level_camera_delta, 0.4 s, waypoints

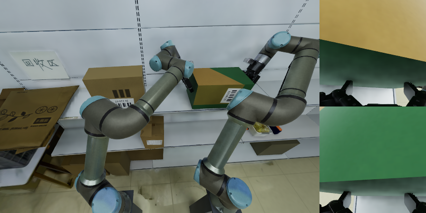R 524 516 664, -48 82 -32, -5 34 94, 88. L 198 520 644, 53 80 -28, 6 -36 -93, 87. Camera 1123, 0 72 69, 100 1 0

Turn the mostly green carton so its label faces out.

R497504499498500500500 L502505499498500499499
